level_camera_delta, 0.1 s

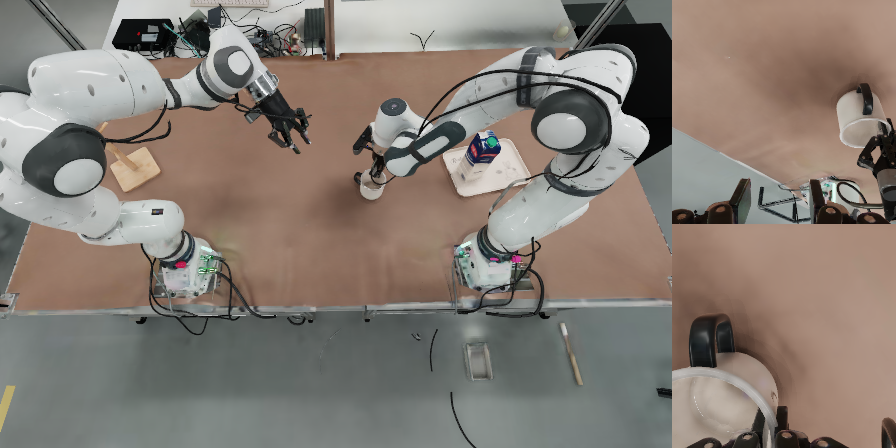R 146 990 593, 0 100 0, 54 0 84, 7. L -118 771 566, 50 75 -43, 61 4 79, 42. Camera 1061, -2 93 36, 100 2 0

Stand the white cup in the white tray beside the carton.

R499469500499500501493 L500500500500500500501
